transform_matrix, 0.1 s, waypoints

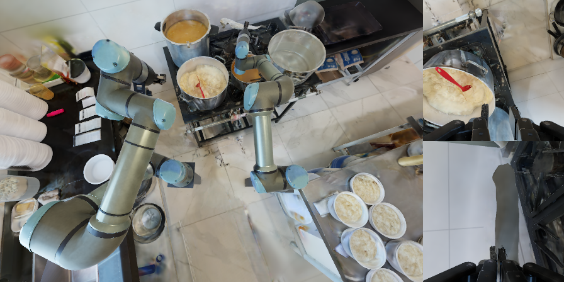R 980 -79 206, 95 -14 -27, -26 7 -96, 4. L 373 366 409, 47 2 -88, 0 100 2, 27. Camera -70 92 971, 29 3 -96, 4 -100 -2
right matrix: -0.152 -0.264 0.952 0.980 -0.988 0.069 -0.139 -0.079 -0.029 -0.962 -0.272 0.206; gripper: 0.004
left matrix: -0.883 -0.004 0.469 0.373 0.004 1.000 0.015 0.366 -0.469 0.015 -0.883 0.409; gripper: 0.027

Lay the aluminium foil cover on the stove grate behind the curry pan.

right matrix: -0.189 -0.337 0.923 1.005 -0.982 0.075 -0.174 -0.062 -0.011 -0.939 -0.345 0.162; gripper: 0.000
left matrix: -0.883 -0.004 0.469 0.373 0.004 1.000 0.015 0.366 -0.469 0.015 -0.883 0.410
